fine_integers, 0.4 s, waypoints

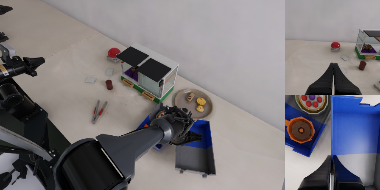R 312 -347 118, 22 -2 -97, 51 -85 14, 3. L 180 313 242, 97 4 -23, 4 -100 -1, 0. Camera 44 -403 698, 48 40 -78, 65 -76 0
31166,-34750,11750,29263,8350,3208,284,17991,31297,24191,-24357,-357,-19365,0

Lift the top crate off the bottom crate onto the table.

31840,-39973,9788,27509,13387,3837,0,17985,31297,24199,-24354,-362,-19371,0
